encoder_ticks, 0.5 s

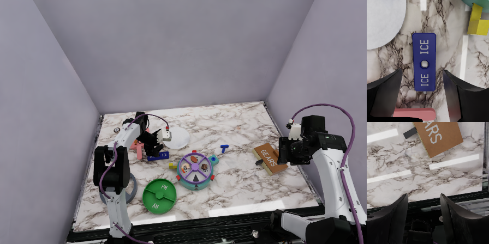R joints -20 66 70 -68 -4 -9, 218 -371 208, 42 -8 -91, -17 -98 1, 48. L joints -9 120 96 -57 35 77, 413 178 73, 3 -57 -82, -100 -3 -1, 61. Camera -100 73 882, 65 -4 -76, -9 -100 -2
1820,2803,2848,1269,2006,1949,48,1949,3411,3138,1397,2441,2924,61

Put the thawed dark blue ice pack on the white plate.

1820,2803,2848,1269,2006,1949,49,1954,3420,3146,1384,2443,2924,61
